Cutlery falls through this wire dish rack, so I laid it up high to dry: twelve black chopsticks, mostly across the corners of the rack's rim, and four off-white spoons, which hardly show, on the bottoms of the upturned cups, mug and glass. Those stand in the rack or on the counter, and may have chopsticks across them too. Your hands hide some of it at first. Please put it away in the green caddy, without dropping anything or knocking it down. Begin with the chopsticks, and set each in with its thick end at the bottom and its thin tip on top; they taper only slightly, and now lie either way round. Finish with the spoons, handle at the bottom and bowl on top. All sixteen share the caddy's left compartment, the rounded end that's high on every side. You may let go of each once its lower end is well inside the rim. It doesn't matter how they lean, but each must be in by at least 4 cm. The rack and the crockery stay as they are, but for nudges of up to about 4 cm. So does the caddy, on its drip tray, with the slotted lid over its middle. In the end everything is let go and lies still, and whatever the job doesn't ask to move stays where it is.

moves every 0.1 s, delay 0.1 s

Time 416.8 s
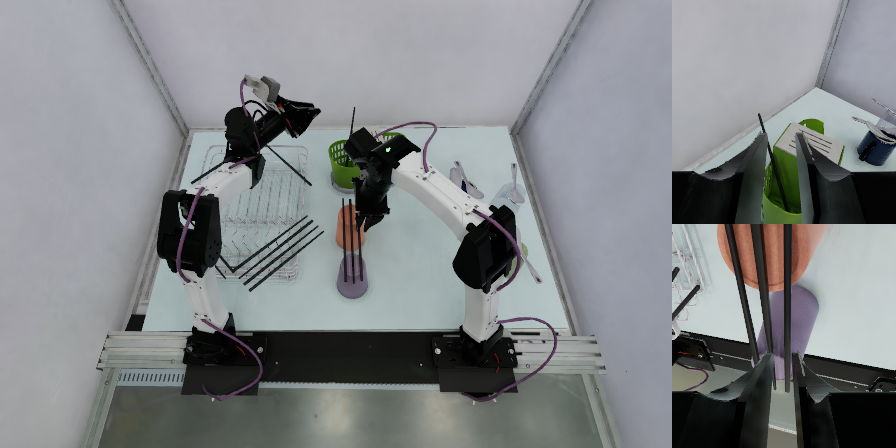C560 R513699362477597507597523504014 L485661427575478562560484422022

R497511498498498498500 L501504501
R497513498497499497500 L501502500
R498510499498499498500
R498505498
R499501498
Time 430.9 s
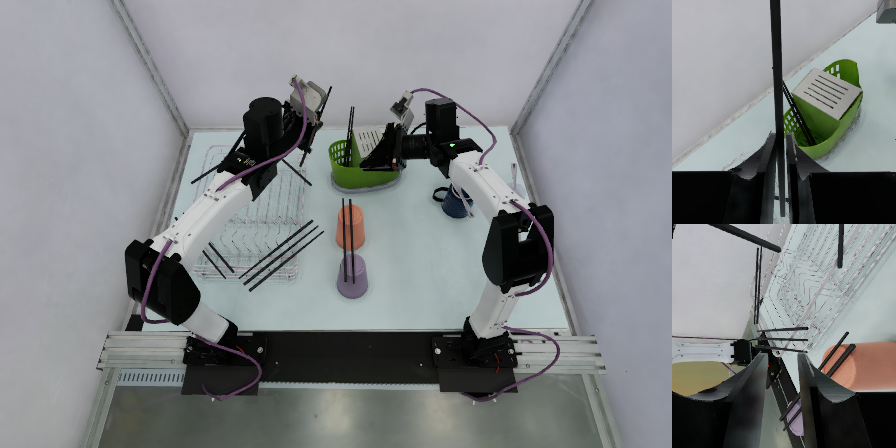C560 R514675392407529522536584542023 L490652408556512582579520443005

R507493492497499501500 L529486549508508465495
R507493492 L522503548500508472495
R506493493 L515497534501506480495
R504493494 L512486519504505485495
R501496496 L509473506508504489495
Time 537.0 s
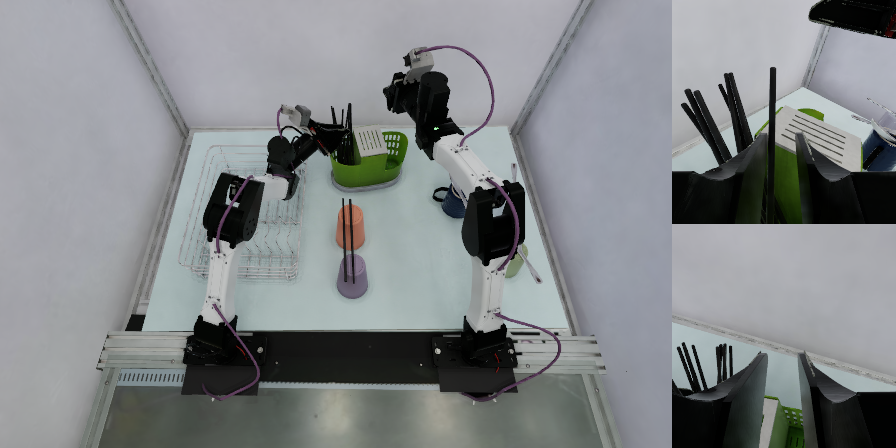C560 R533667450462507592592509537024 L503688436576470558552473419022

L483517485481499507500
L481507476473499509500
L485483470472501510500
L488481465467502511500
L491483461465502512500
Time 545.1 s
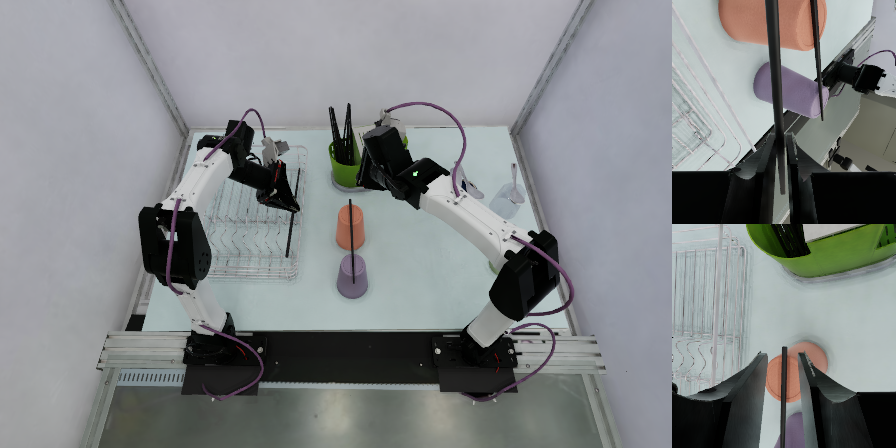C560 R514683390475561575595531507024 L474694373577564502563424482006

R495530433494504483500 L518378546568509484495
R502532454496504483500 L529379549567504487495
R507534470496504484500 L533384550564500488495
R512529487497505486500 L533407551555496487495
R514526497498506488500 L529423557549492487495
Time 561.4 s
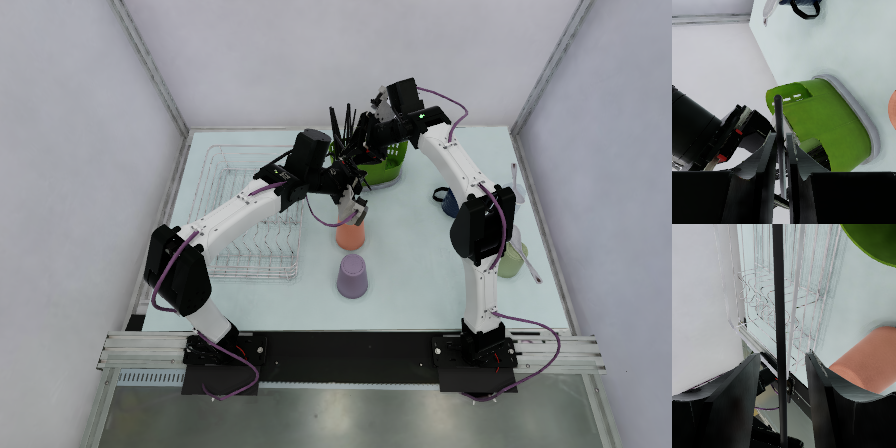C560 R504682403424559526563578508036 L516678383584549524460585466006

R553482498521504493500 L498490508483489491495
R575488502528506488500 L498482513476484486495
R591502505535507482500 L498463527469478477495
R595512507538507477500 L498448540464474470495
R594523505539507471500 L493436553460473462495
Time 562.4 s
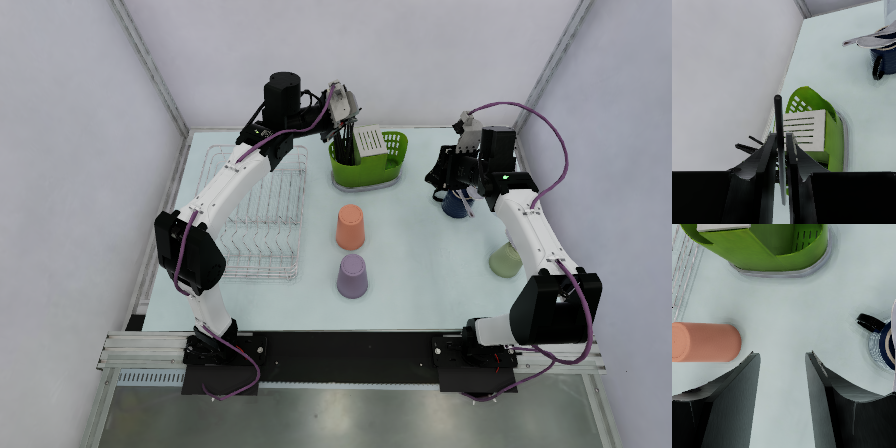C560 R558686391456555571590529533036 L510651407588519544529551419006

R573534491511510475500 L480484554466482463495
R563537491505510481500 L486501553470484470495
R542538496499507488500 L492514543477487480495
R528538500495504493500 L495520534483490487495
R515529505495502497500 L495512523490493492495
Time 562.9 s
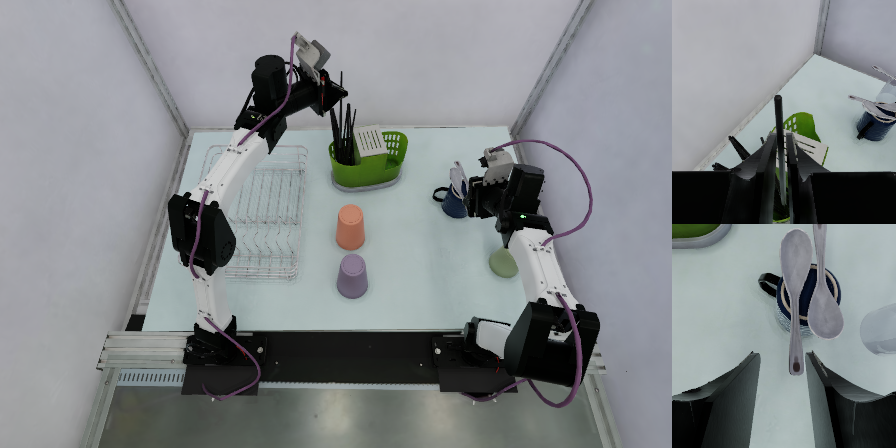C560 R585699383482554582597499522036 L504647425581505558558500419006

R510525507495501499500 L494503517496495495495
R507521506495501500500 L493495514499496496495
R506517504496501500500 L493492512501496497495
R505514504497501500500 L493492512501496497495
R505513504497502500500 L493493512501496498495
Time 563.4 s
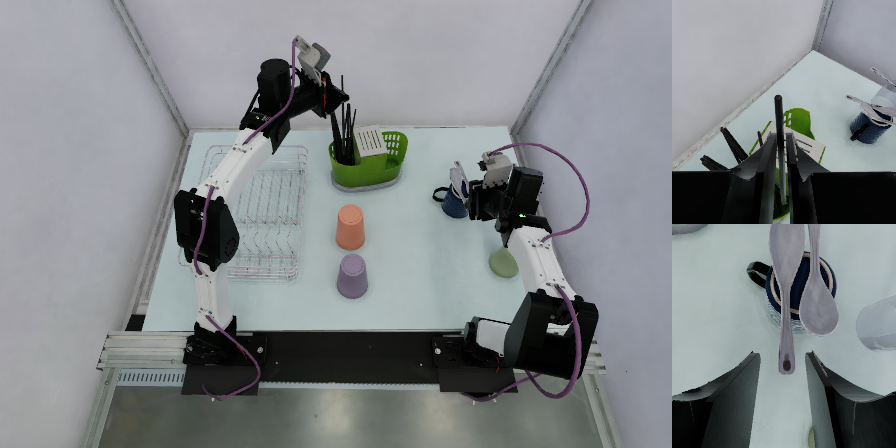C560 R587704384483557581597496523036 L504653428580507560560490421006

R505513504497502501500 L493493512501496498495
R505513504497502501500 L493493512501496498495
R504512503497502501500 L493496510501497498495
R503508501 L494498507
R502503500 L497499503
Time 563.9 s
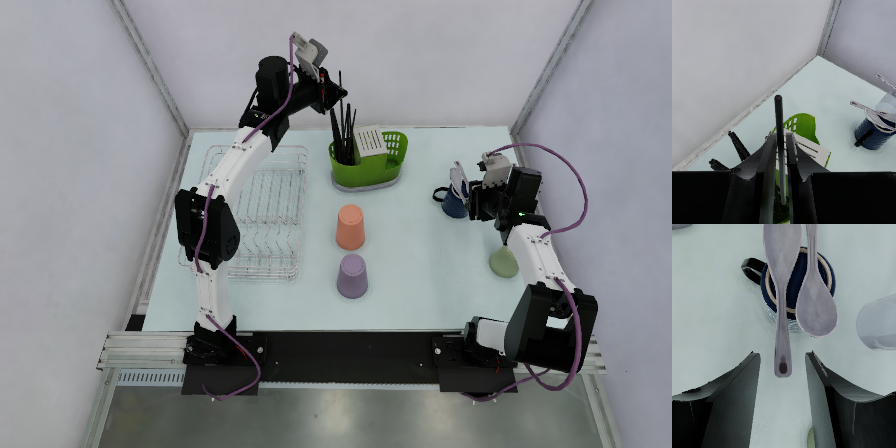C560 R588706385484558580598497522036 L503651431578506562562490422006

hold
L502499499
L502499499
L502500499
hold
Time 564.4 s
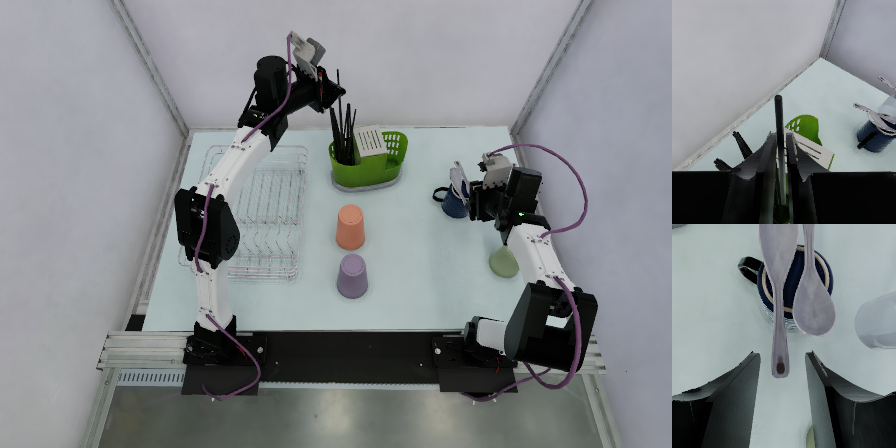C560 R588707385485559580598497521036 L502651432577505563563489423006

hold
hold
L502500499
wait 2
R499503501 L499513500497500501495
R498505503498499500500 L497526501494500502495
R498514503495499501500 L498529502493500503495
R498521503493499501500 L499532502493500503495
R498522502493499501500 L500536505492500503495
R498519502494499501500 L500541506491500503495
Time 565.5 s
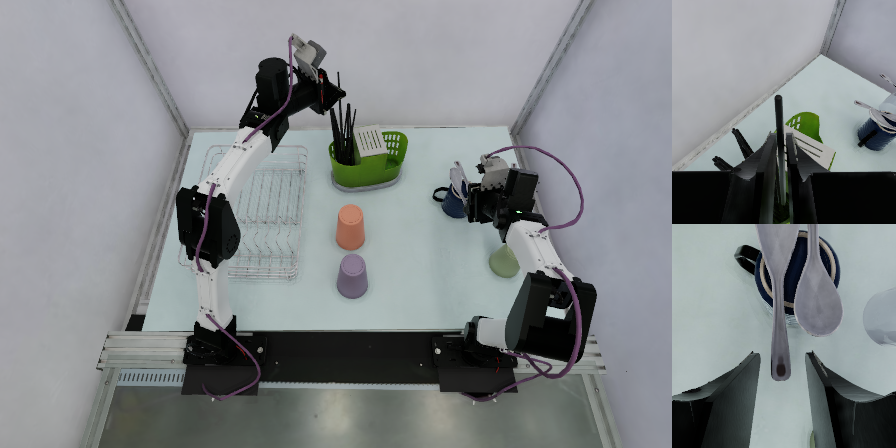C560 R588711385484562577598499521036 L502653432577506563563489423006

R498514501496499501500 L501547508490500504495
R498511501497499501500 L501551509490500504495
R498505501 L501549508490500504495
R498502501 L500545506491500504495
R498500501 L499537503492500503495
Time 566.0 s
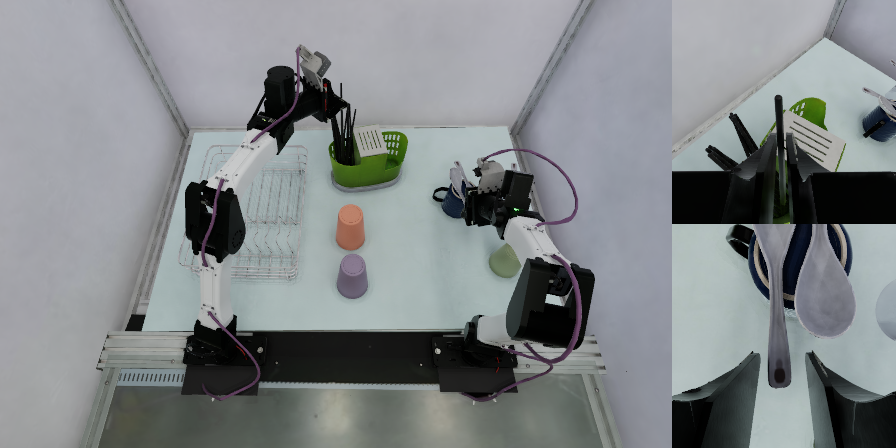C560 R588718385483567572598502521036 L504666436577513562564484424006

R498500501 L498530501493500503495
R498500501 L497523499495500502518
R498500501 L497519498495500502518
L497518498495500502516
L497516498496500502500
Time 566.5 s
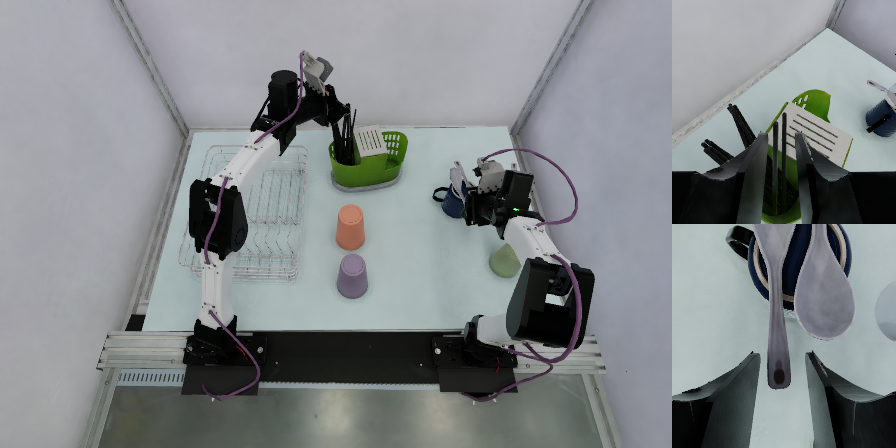C560 R588718385483567572598502521036 L504670437577516562564483425021

L497517498496500502500
L497516498496500502500
L497515498496500502500
L497511499497500501500
L497507499
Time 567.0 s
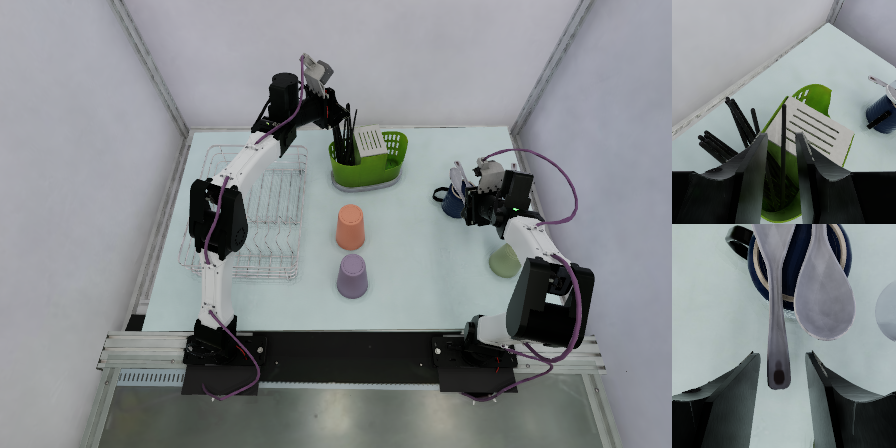C560 R589718385483567572598502521036 L504673437577518561564482425022

L497505500
L498501500
hold
L500498500
L500498500
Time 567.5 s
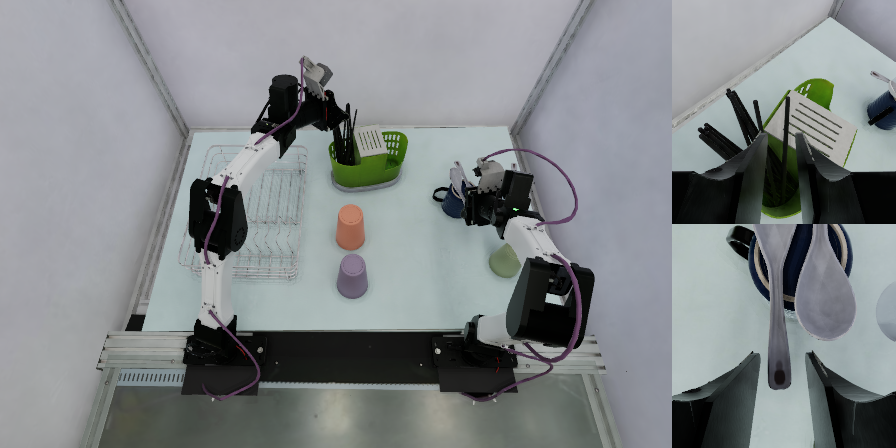C560 R588718385483567572598502521036 L503675437576520561564481426022

L500497500
L500498500
L500498500
L500498500
L500498500
L500498500
R500500500500500500465 L500498500
R500500500500500500465 L501498500
R500500500500500500478 L501498500
R500500500500500500485 L501498500
R500500500500500500485 L501498500
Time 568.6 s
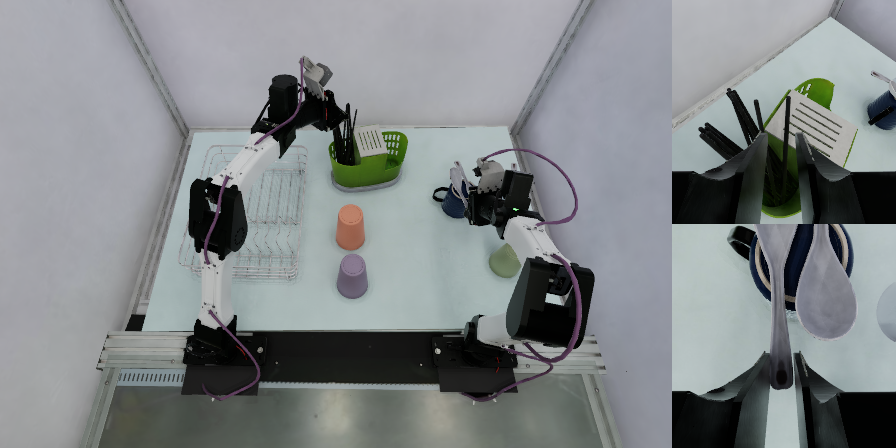C560 R588718385483567572598503521017 L503675437576520561564481426022

R500500500500500500485 L501498500
R500498500 L500493499501499499500
R501496500501500499490 L498489499502499497500
R500483501505501500490 L494469491504498490500
R500470501509503501490 L490449484506496483500
R492447501516507507490 L499444467502498470500
R484428500521510514490 L510433454500500459500
R465418495522511528490 L523440443493503450500
R449416492521509540490 L532452438486506444500
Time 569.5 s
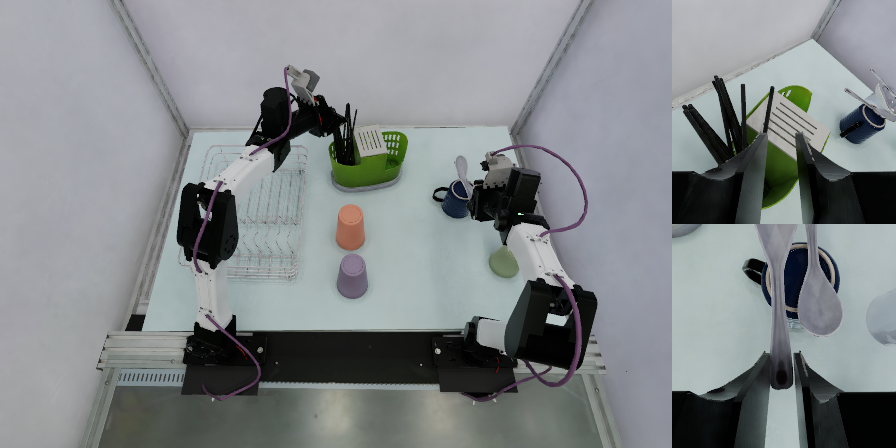C560 R587708385484559579598504517017 L501673431576510564563465430022

R439421486515503551490 L538469436476510444540
R437425482511498557490 L538479438468513444540
R439435479503491558490 L533479445463514450527
R438442476498484557490 L529478451461515455500
R439456477490478551490 L527480460463515463500
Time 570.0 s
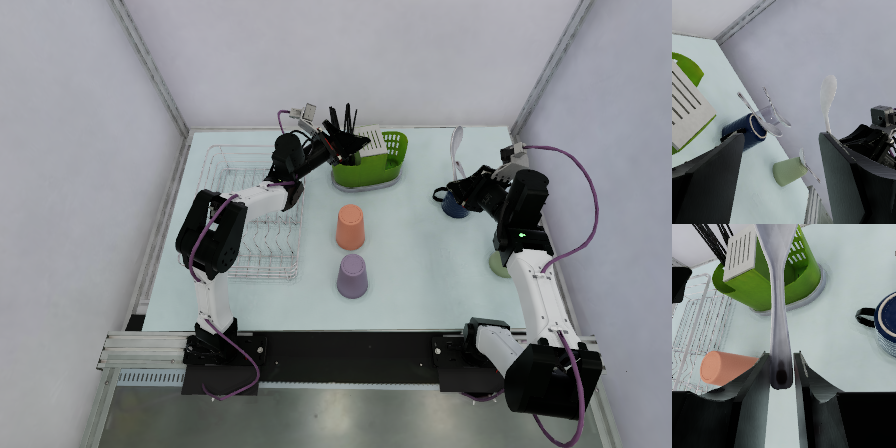C560 R568680381466527590585550517017 L515673410580487558523417449061

R440466478486474545490 L527487465465515470500
R446478482483473536490 L527490477474512478500
R453486487482474528490 L527494487480510484500
R464490491484479520490 L522498497488506490500
R472489494488484515490 L517494502494503493500
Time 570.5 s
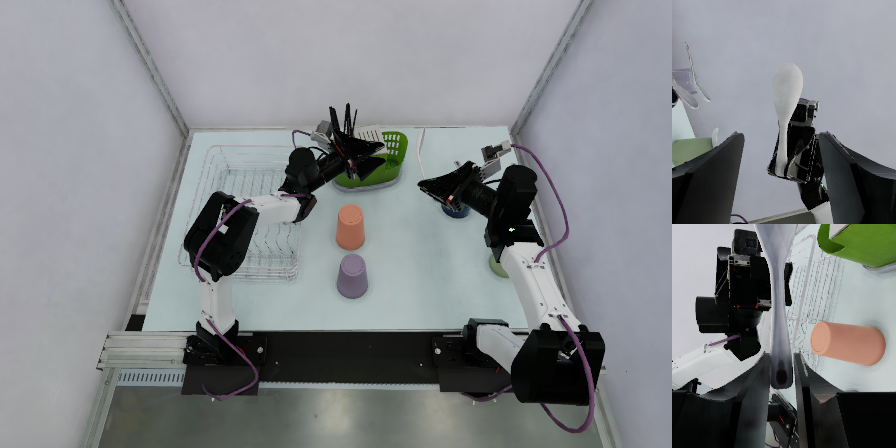C560 R546672375430515570539590519017 L526670398585481550486402486061

R481483496495489510490 L510488502499500495500
R488480498500493506490 L506487499501499496500
R493479499503496504490 L505490498501499497500
R496480500504498502490 L505492498501499497500
R497482501504499501490 L505492498501499497500
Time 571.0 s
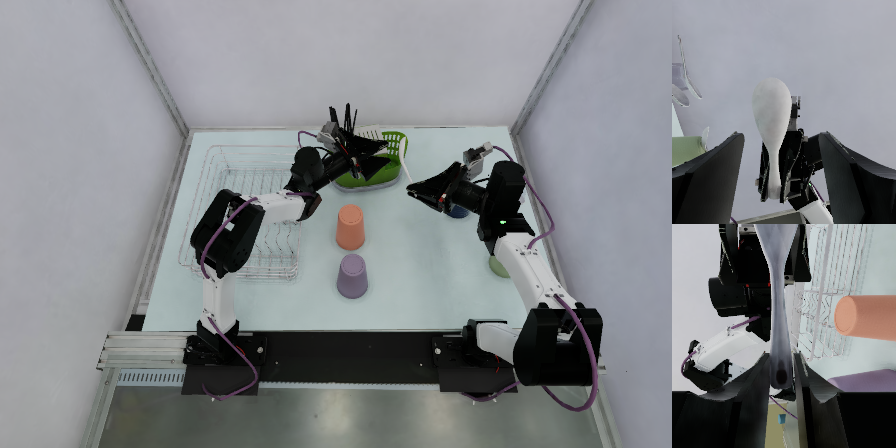C560 R541673373421515560527596511017 L528670399585481549483402490061

R497483501505499501490 L505492498501499497500
R498484502505499500490 L505492498
R498487501504499500490 L503493499
R499491501 L500496501
R500497501 L499499501
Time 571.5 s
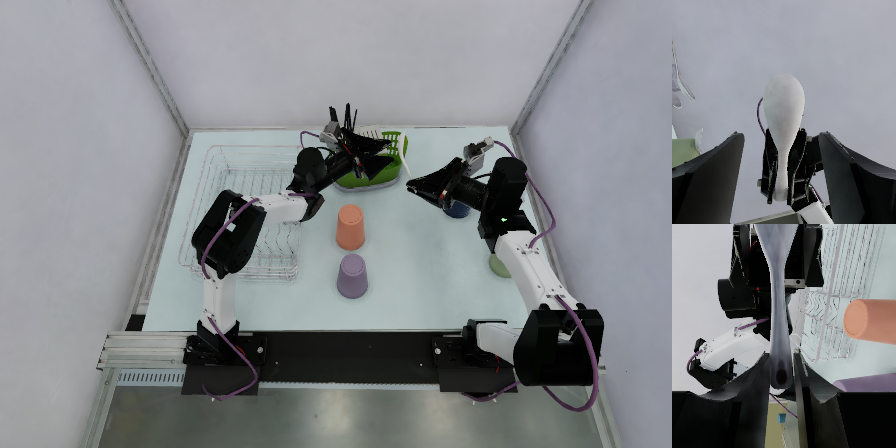C560 R540670373420513559526596514017 L530668398584479549481402490061

hold
L499502501
L500502501
L500502500
hold
hold
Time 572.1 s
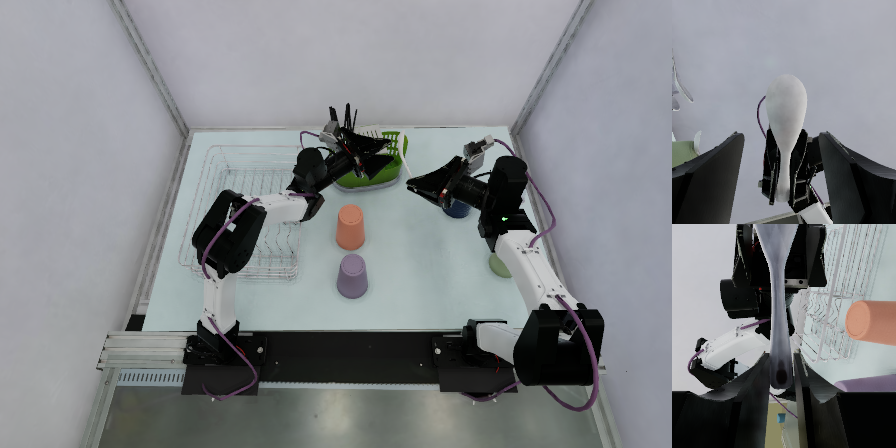C560 R540669374420512559526595515017 L530668398584478550480403489061

hold
L503499502
L507497505501500499500
L515494508502500498500
L521494510503500497500
L523494509503500497500
L522494507502500497500
L516494505502500498500
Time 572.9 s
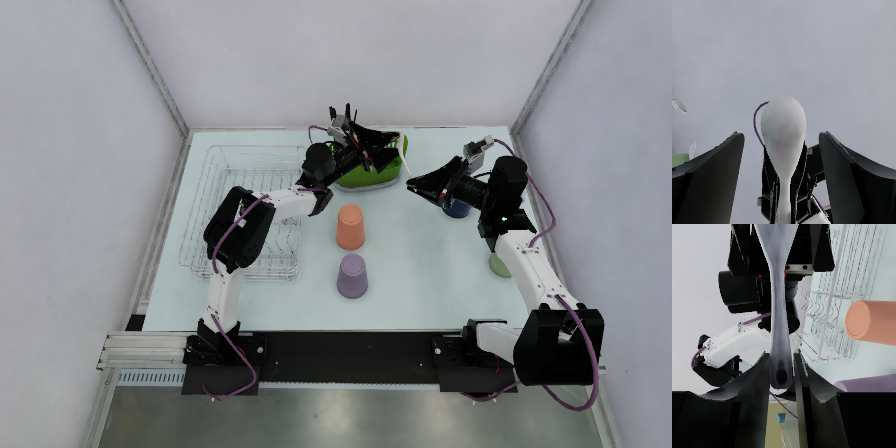C560 R540669374420512559526595515017 L536666402583473549477404486061

L512494504
L507496502
L504499501
L503502500
L503503499
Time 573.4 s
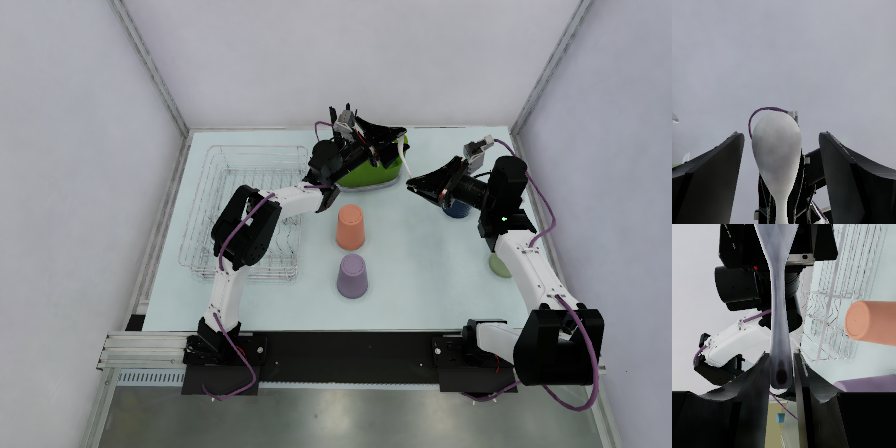C560 R540669374420512559526595515017 L539663403582470548475405483061

L503503499
L503503499
L503503499
L502503500
L501502500
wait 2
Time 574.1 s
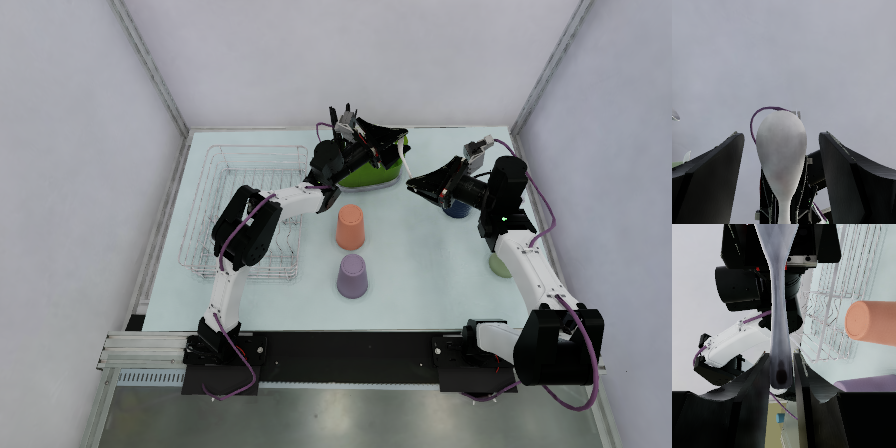C560 R540669374420512559526595516017 L539664403583471548476404485061

hold
hold
L500499500501500499460
L500499500501500499460
L500499500501500499460
L500499500501500499463
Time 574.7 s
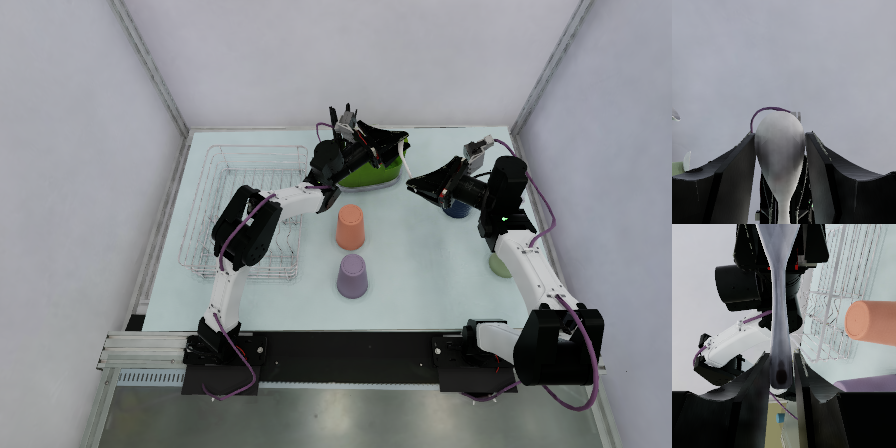C560 R540669374420512559526595515017 L539664403583472549476404485038

L500499500501500499463
L500500500501500499463
R500500499500500500529
R500500499499500501529
R500500499499500501526
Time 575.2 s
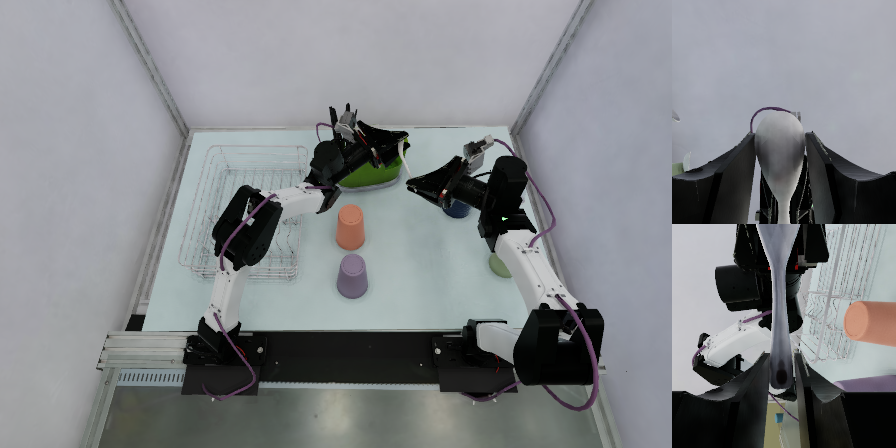C560 R540669374420512559526595516030 L539665403582471548475404484038

L500497499
L499495499
L499495499
L499495499
R501500498500501500500 L499495499
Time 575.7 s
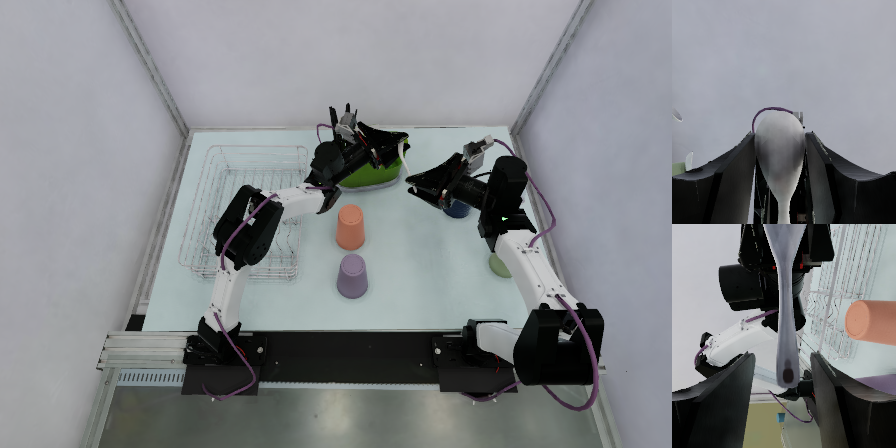C560 R540669374420512559526595515044 L540665403583471549476404485038

R503500497 L499496499
R515505493504507497500 L499496500505498502490
R526510488507512493500 L498497501509496504490
R542521504508519483500 L493493502519492509490
R551531525507523473500 L488488503527489512490
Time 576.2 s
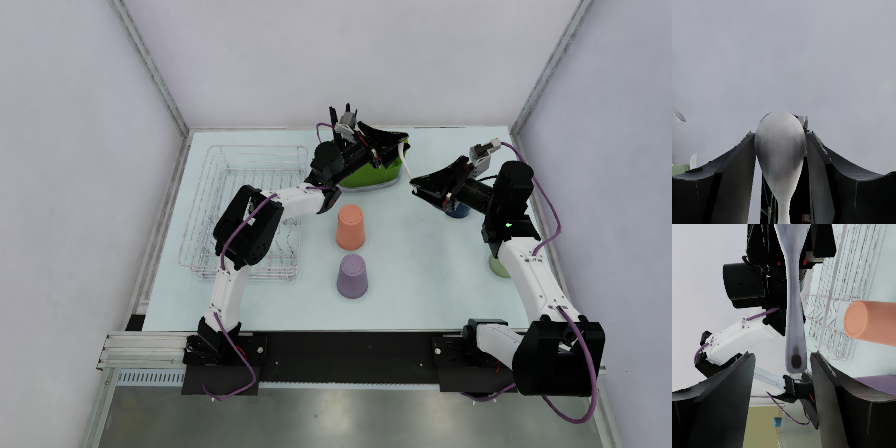C560 R543668371423511563528594519044 L540666403582471549478404480038

R555543550503522463500 L477479507539484516490
R557548563500519457500 L468468508548481517490
R559549567499514450488 L453456515556477518490
R561550564498509446488 L443449519561475518490
R562550561498504443491 L439450520562472520490
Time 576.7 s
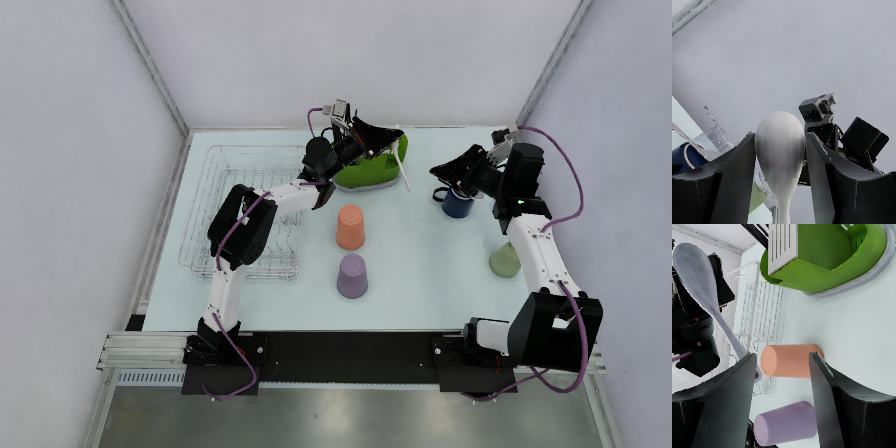C560 R561679390447534578566574513038 L533661408580464549502421438038

R563549558496500442500 L440455519561471521490
R560548555495496444500 L445467517556473523490
R556546552494493446500 L448477515552476524490
R547544544493491455500 L456501516539482524490
R538542537492491463500 L463520518528487523490
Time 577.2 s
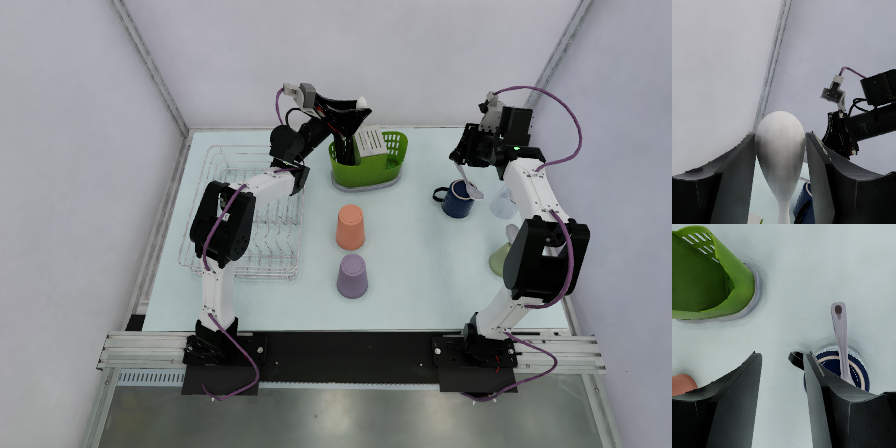C560 R580694416474560576596523514033 L513651418575452545540479411038

R524539522491493474500 L477531515515493518490
R515536511491494482500 L489541513505497514490
R508528501492496489500 L498543510498500510490
R505519499494498492500 L501544510494500508490
R504510499497499494500 L499536508493500506490
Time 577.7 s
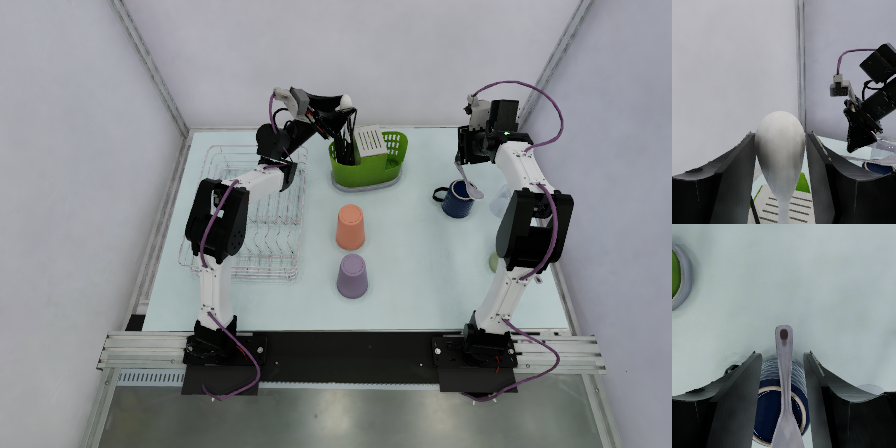C560 R587707424484571568598502521033 L506654422578454542549505413038

R503505499498499495500 L498528506493500505490
R502504499499499496500 L497526505493500504490
R502504499499500497500 L497526505493500504490
R502504499498500497500 L497525505493500504490
R502504499498500497500 L497525505493500504490
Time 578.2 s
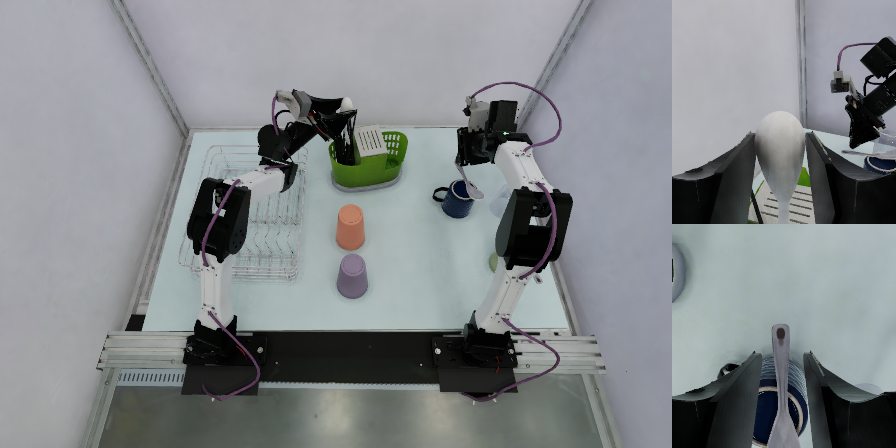C560 R588708424485572568598500521033 L506656423579455542549506413038

R501504499499500497500 L497523505493500503490
R500504499 L497518505494500503490
R500503499 L498511504496500502490
R500503499 L499506502
R501503499 L501502501
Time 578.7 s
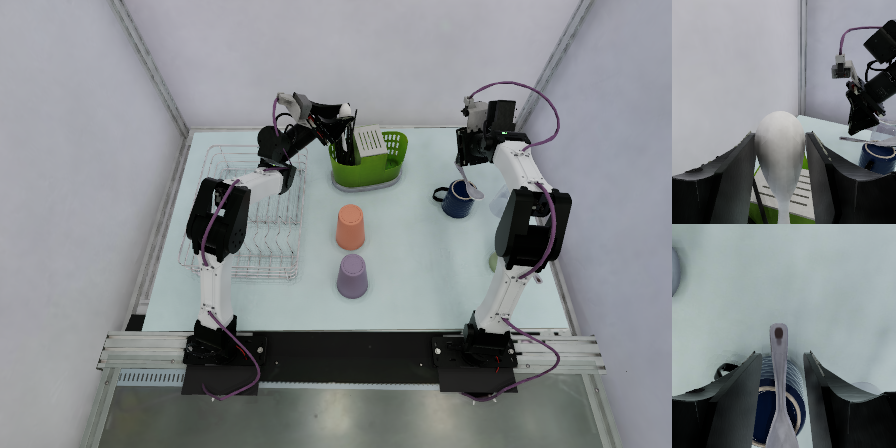C560 R588708424487573567598497521033 L505662424580460544549503413038

R501503499
R500503499
R500502499
R500502499 L500498499
R500502499 L500497499
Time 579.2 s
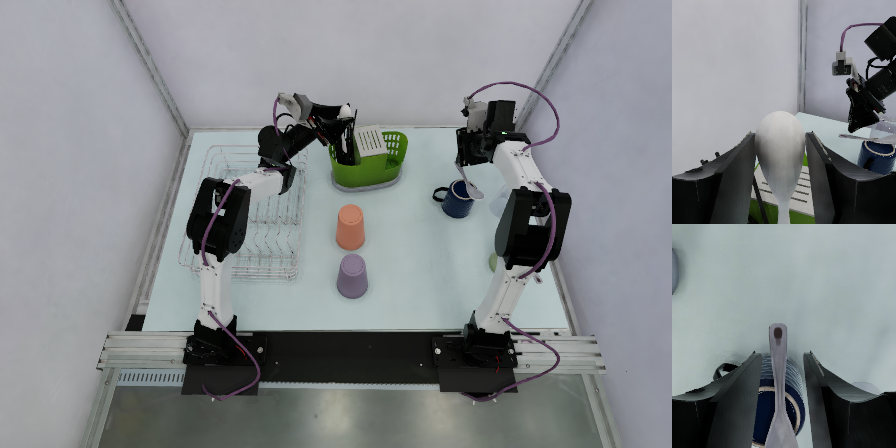C560 R588708424487573567598497521033 L505663424581461545549502413038

L500497499
R500502499 L500498499
L500497499
L500497499
L500498499
L500498499
L500498499
L500498499
L500498499
L500498499
R498504500499499501500 L497509502498499500490
R496509501498499501500 L495521505496499501490
R496517501496499501500 L496533508493499502490
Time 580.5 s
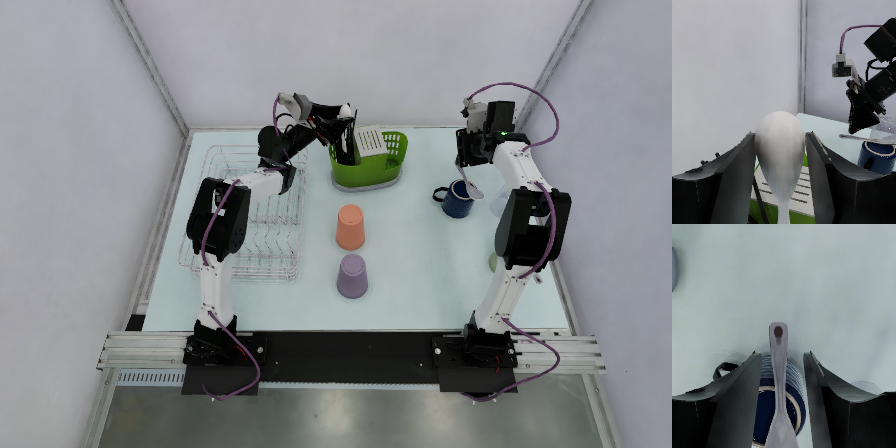C560 R588709424487574567598498521033 L505663424580461544549502413038

R496523501494499501500 L498541511491499503490
R497523500494499501500 L500548513490499503490
R497520500495499501500 L501550513490499503490
R497512500497499501500 L501548511490500503490
R498507500 L500544509491500503490
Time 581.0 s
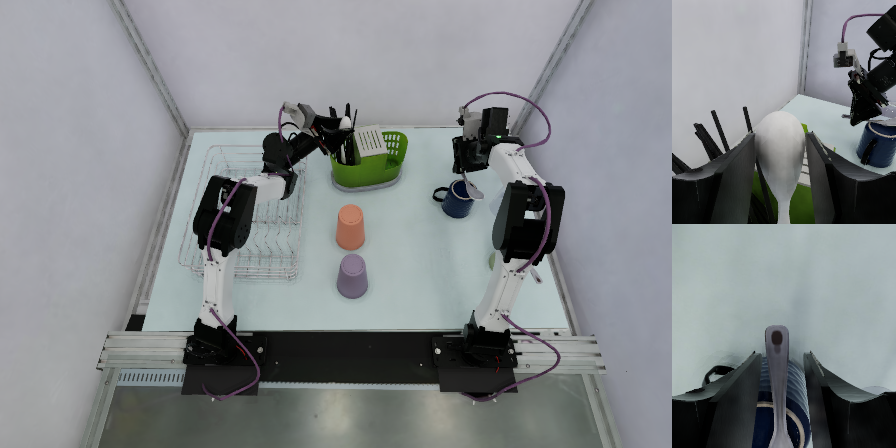C560 R588718423487578561598500522033 L505675427581467548550497413038

R498503500 L499532506493500502490
R498501500 L498523505495499501490
R498500501 L498514503496499501490
R498499502 L498510502
R498498502 L498508502
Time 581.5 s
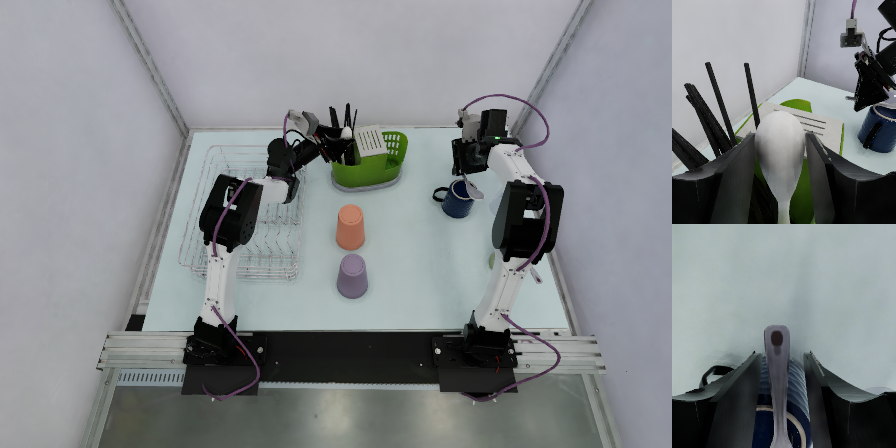C560 R588720423487579560598500522033 L506686429582472550550492414038

R498498502 L498507502
R498498502 L498507502
R498499502 L497507502
R498499502 L498507502
R499498502 L498506502
R499498502 L498504502
R500498502 L498503502
